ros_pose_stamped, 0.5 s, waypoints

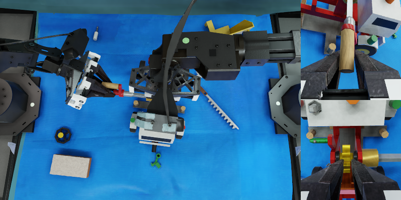R -7 -15 150, -11 1 -99, 13 99 0, 9. L 11 117 131, -27 -84 -47, -92 9 37, 13. Camera -136 20 657, 23 -1 -97, 1 -100 1
right_pose: {position: {x: -0.0073, y: -0.0145, z: 0.1497}, orientation: {x: -0.064, y: -0.996, z: -0.001, w: 0.058}}
right_gripper: {position: 0.0090}
left_pose: {position: {x: 0.0113, y: 0.1165, z: 0.1314}, orientation: {x: 0.644, y: -0.566, z: 0.206, w: 0.471}}
left_gripper: {position: 0.0134}

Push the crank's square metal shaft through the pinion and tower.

right_pose: {position: {x: -0.0077, y: -0.0145, z: 0.1497}, orientation: {x: -0.064, y: -0.996, z: -0.001, w: 0.058}}
right_gripper: {position: 0.0000}
left_pose: {position: {x: 0.0091, y: 0.1035, z: 0.1319}, orientation: {x: 0.643, y: -0.566, z: 0.207, w: 0.472}}
left_gripper: {position: 0.0000}
